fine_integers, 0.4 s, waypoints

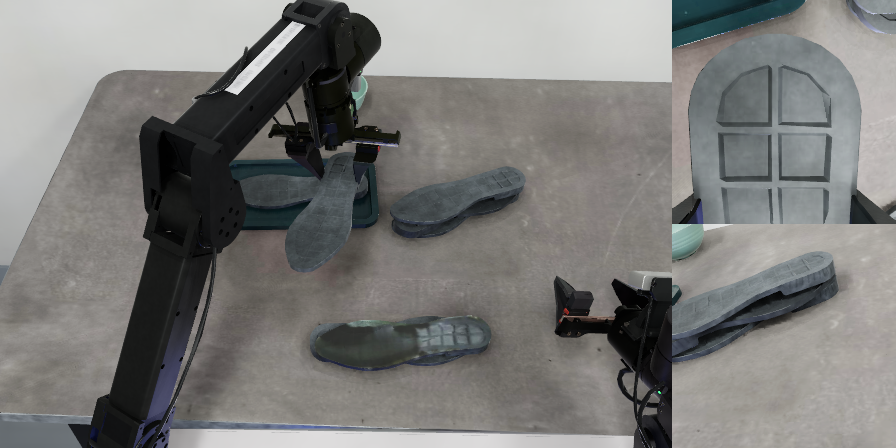R 235 -255 116, 93 26 -26, 19 -94 -29, 88. L 380 71 174, 7 -12 -99, -24 -97 10, 47. Camera -318 63 822, 68 1 -73, 2 -100 0
23521,-25530,11623,-22501,271,-16546,8760,38023,7104,17360,30109,-3564,1301,4736

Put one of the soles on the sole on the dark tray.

23522,-25539,11625,-22501,276,-16548,8760,40962,7644,18587,28751,-8400,2520,384
